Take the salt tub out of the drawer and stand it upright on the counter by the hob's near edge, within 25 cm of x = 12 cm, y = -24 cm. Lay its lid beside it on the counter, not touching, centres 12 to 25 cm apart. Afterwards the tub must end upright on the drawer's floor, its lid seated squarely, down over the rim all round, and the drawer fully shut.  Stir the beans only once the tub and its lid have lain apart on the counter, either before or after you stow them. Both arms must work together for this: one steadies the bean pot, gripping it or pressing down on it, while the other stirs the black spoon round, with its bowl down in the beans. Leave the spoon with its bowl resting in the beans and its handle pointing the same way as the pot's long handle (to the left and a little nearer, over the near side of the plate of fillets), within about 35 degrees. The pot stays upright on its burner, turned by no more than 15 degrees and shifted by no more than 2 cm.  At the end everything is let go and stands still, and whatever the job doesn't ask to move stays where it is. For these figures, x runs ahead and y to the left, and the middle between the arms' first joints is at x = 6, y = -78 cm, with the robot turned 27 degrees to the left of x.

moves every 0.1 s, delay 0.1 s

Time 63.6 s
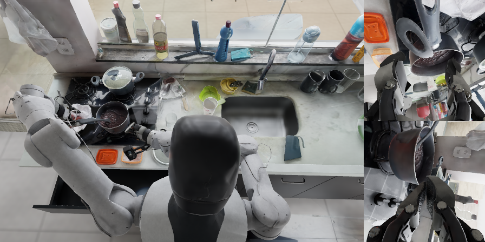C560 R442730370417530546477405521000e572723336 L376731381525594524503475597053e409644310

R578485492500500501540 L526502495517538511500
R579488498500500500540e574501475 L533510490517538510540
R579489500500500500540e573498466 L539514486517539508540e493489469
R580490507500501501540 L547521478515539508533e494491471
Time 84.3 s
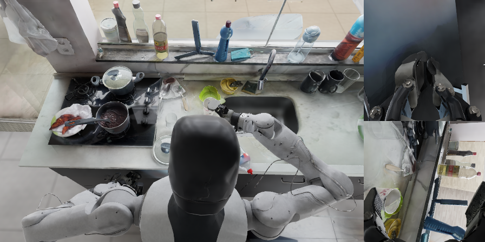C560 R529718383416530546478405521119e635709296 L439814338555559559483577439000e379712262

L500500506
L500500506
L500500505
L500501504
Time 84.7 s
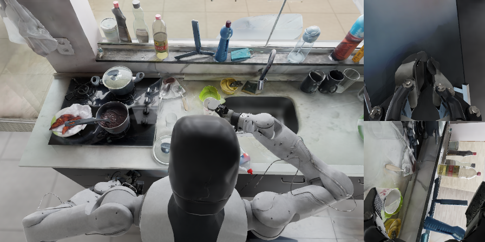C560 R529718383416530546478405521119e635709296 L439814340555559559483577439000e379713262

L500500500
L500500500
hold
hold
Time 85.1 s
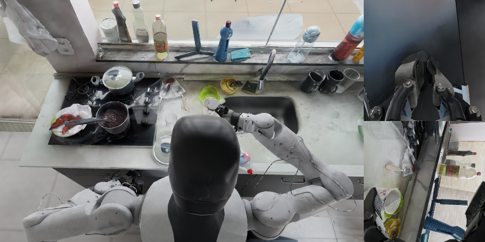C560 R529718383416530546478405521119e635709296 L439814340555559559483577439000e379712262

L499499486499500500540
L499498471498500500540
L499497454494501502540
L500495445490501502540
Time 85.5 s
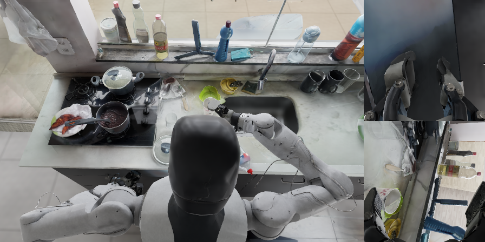C560 R529718383416530546478405521119e635709296 L437812330554561558483575436047e377703270

L502493452489502502540
L502494460489502503540
L502497475493502502540
L503501484495502500536e503494520
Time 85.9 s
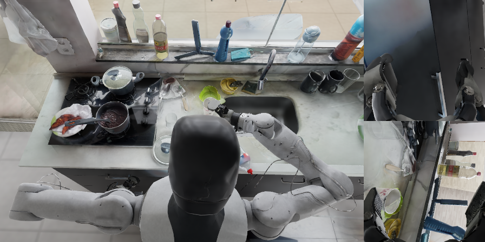C560 R529718383416530546478405521119e635709296 L438809319553568551480569430098e376692282

L500502493498500500521e501499509
L501502495499501500508
L501502495
L500502496
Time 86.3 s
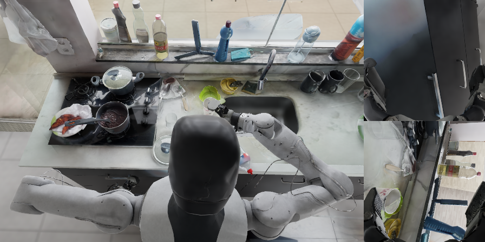C560 R529718383416530546478405521119e635709296 L438809318553568550480568429119e376691286

L499501497
L499501498
hold
hold
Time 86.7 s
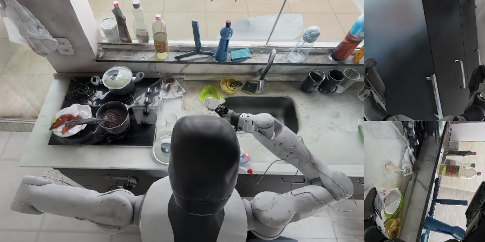C560 R529718383416530546478405521119e635709296 L438809318553568550480567429119e376691286

hold
hold
hold
hold
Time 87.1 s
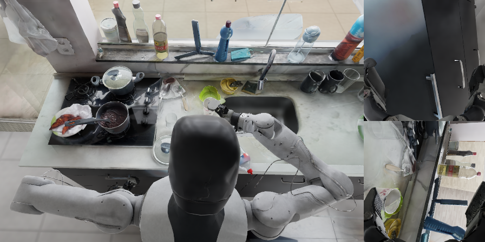C560 R529718383416530546478405521119e635709296 L438809318553568550480567429119e376691286

hold
hold
hold
hold
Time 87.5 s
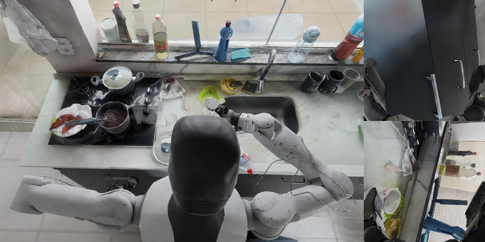C560 R529718383416530546478405521119e635709296 L438809318553568550480567429119e376691286

hold
hold
hold
hold
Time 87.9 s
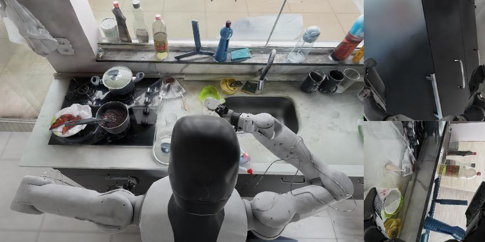C560 R529718383416530546478405521119e635709296 L438809318553568550480567429119e376691286

done
